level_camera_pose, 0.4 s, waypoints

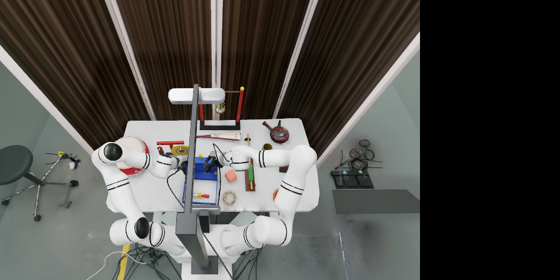R -42 1014 468, -78 52 -35, -2 54 84, 36, tips -10 94 119, -27 124 146, -23 74 84, -38 78 71, -54 82 61. L -128 1111 494, 47 78 -41, -5 48 87, 29, tips -6 93 116, 11 118 148, 15 79 82, 32 81 74, 49 84 68. Camera 1309, -2 85 53, 100 2 0
R490754367422552465498554584036t500500500i500500500m500500500r500500500l500500500 L468778373547578459495548587029t500500500i500500500m500500500r500500500l500500500

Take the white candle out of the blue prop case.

R490754367422552465498554584042 L475816363539584463497541591037
